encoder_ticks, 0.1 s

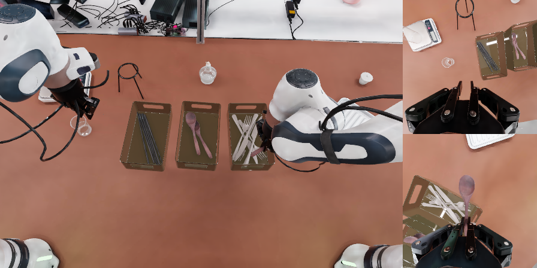R joints 29 3 10 -140 2 141 97, 367 -225 131, -4 0 -100, -86 -50 3, 12. L joints -11 -17 -14 -139 -4 122 -8, 403 345 264, 0 0 -100, -24 -97 0, 27. Camera -5 5 961, 45 -1 -89, 1 -100 2
2373,2080,2161,459,2067,3648,3150,12,1927,1856,1889,469,2004,3435,1958,27

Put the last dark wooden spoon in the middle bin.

2388,2160,2181,553,2052,3633,3070,0,1927,1856,1889,469,2004,3435,1958,27
